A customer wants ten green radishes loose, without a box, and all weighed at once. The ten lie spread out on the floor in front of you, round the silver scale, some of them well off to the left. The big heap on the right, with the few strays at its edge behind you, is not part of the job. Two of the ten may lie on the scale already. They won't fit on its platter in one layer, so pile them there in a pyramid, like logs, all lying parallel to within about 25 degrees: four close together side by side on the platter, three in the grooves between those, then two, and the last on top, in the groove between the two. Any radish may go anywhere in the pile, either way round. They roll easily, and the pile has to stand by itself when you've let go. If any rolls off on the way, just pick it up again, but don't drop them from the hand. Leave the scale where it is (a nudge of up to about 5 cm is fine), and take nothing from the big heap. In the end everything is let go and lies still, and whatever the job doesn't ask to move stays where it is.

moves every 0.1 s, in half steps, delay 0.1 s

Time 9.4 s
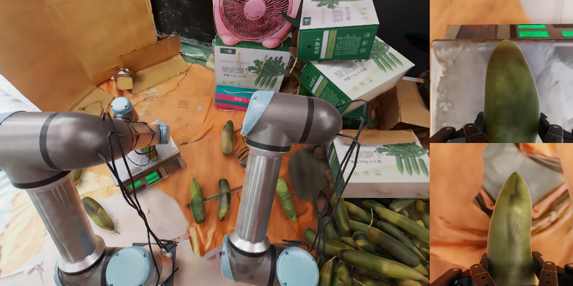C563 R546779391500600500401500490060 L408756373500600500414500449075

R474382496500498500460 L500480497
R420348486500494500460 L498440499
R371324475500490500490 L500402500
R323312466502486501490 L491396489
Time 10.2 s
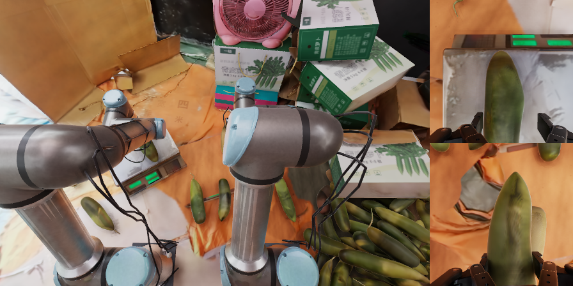C563 R520746387500600500401500483060 L405743370500600500415500448075

R254446451500480500490 L380488324500480500512
R254468451500480500490 L370510308500478500512
R254480451500480500490 L365530301500476500512
R253490449500480500490 L362558296500476500507
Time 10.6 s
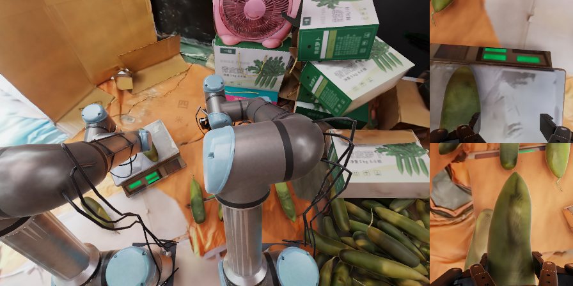C563 R491738381500600500403500475060 L392741350500600499419500441084

R253494449500480500490 L362580293500476500500
R253496449500480500490 L362596293500476500500
R253496449500480500490 L362608290500476500500
R253496449500480500490 L365612293500476500500
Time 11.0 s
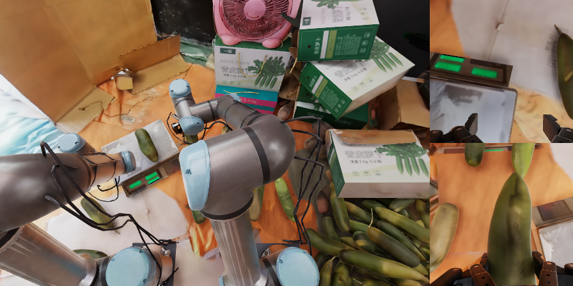C563 R461737376500600500406500467060 L375750326500600500425500434087

R253496449500480500490 L368612295500476500500
R253496449500480500490 L392594329500480500500
R253496449500480500490 L414576361500484500500
R253496449500480500490 L442550408500488500500
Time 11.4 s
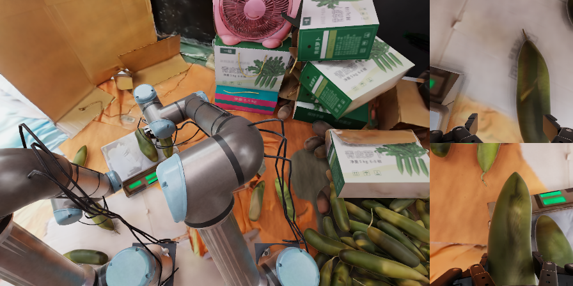C563 R432737371500600500409500459060 L359763303500600500432500427087

R254496448500480500490 L466530444500494500500
R286496454500484500490 L482516469
R317498460500486500490 L492508485
R375498471500490500490 L497504492
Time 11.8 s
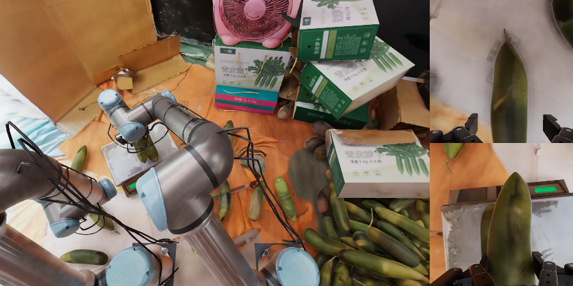C563 R403737365500600500412500452060 L354767295500600500434500425087

R419496480500494500490 L498502496
R455496488
R478496492
R490496496
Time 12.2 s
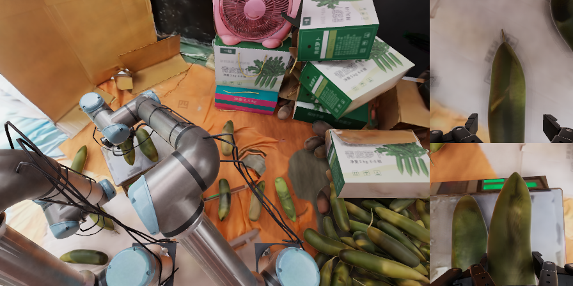C563 R391738363500600500414500449060 L354768294500600500434500425087

R495496496
R497496497
hold
hold
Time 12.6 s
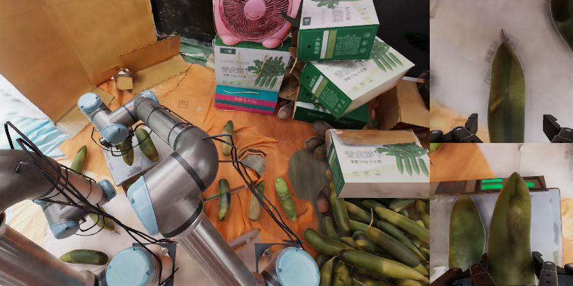C563 R390737362500600500414500449060 L354768294500600500434500425087

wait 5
R502510501
R502522501
R502558501 L500508500
R502590501 L502516501
R502602501 L503538503
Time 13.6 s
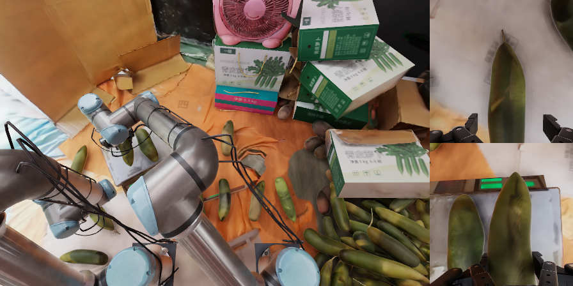C563 R390739362500600500414500449060 L354768294500600500434500425087

R502600501 L505558504500502500500
R503584500 L505566504
R503568500 L503570503
R503550500 L502564501
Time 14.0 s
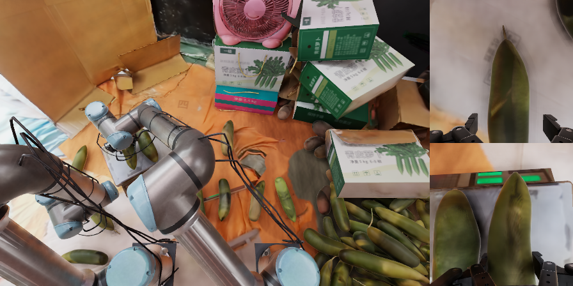C563 R390750362500600500414500449060 L354773294500600500434500425087

R503536500 L500558500
R501526498501498498514 L500542500
R501518498501498498506 L500528500
R501512498501498498506 L501510498500500500460
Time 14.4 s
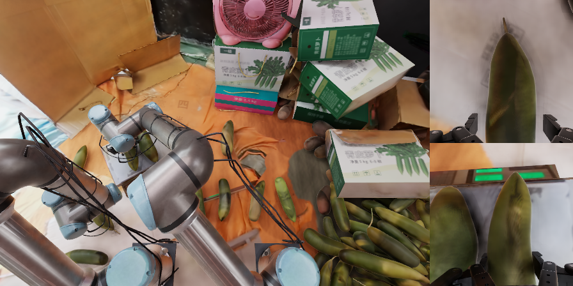C563 R390754363500600500414500449060 L354780294500600500434500425087

R501510498500498500506 L501496498500500500460
R501496498500500500505 L501484498500500500460
R501484498 L501476498
R501444498 L501462498500500500460
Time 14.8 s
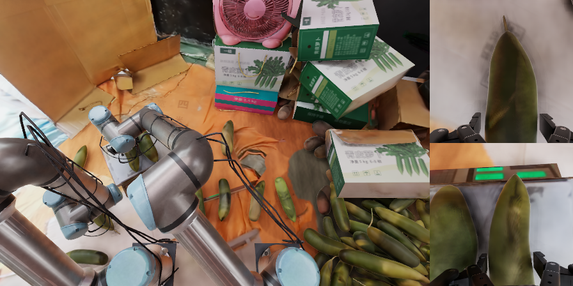C563 R390755363500600501414500448066 L354780294500600500434500425072

R500404500 L501454498500500500460
R513396503 L505418512500502500460
R525400508500504500500 L509384526500504500460
R577428522500512500500 L527350576500512500490
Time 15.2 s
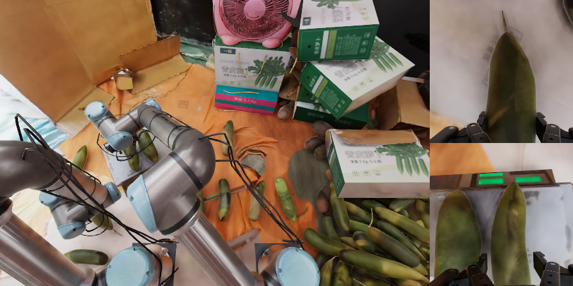C563 R391747362500600500414500448066 L354775295500600500434500425065

R627454534500518500500 L543326622500518500490
R673474544500526500522 L557314666500526500490
R705486554500530500522 L568310699500530500490
R725502558500534500522 L575342716500532500490
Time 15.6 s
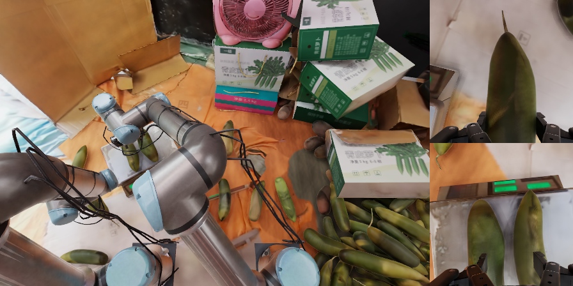C563 R403740366500600500411500454066 L358756307500600500429500430065

R737516560500534500522 L580374725500534500490
R741536561500536500511 L578416721500532500490
R742550559500536500500 L576448714500532500490
R742560559500536500500 L560470669500524500490
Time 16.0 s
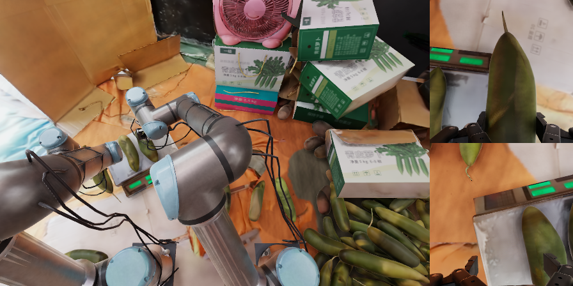C563 R431742373500600500406500467088 L367741334500600500420500440065

R742566559500536500500 L545484622500518500490
R744568561500536500500 L529492576500510500490
R744570561500536500500 L517494541500506500490
R744570561500536500500 L509496521
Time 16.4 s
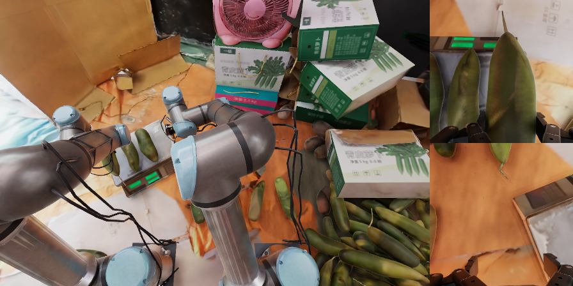C563 R460750381500600500402500481088 L373738351500600500415500447065

R744570561500536500500 L503496508
R737570557500534500500 L502496504
R728570555500534500500
R683556542500526500500
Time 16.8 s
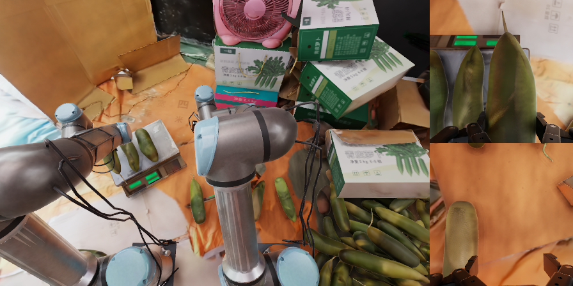C563 R488758388500600500400500496088 L374738353500600500415500448065

R637542531500520500500
R586528519500512500500
R552516511500508500500
R527510505
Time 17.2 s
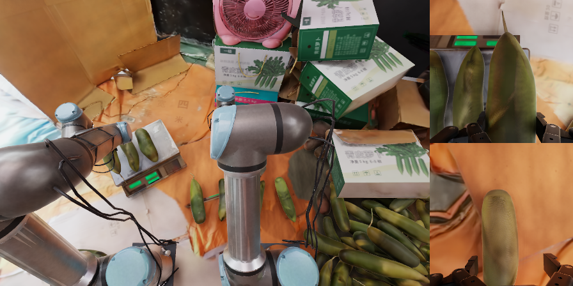C563 R507764392500600501400500505088 L374738353500600499415500448065

R514506502
R507504501
R504502501
hold
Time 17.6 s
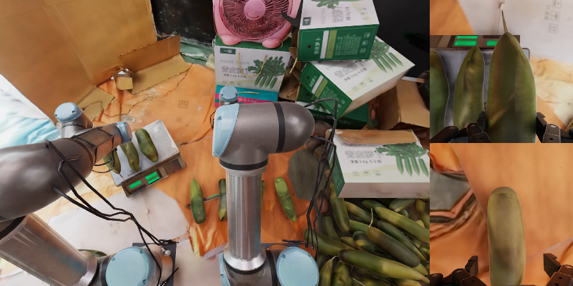C563 R509765393500600501400500506088 L374738353500600500415500448065

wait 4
R498508496 L500502497
R501520490
R500544484499498502500 L500514497
R501568480 L500526497
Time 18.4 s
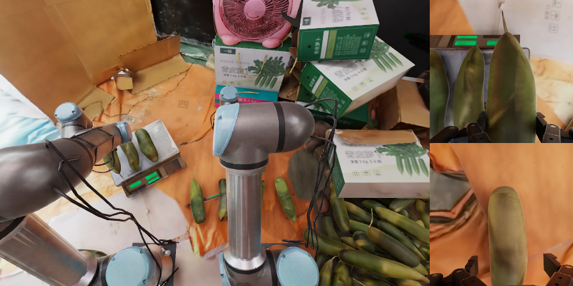C563 R509766393500600500400500507088 L374738353500600500414500448065

R500576484 L500562497
R499578489 L500594497
R499570492 L498602499
R500560494 L500598500
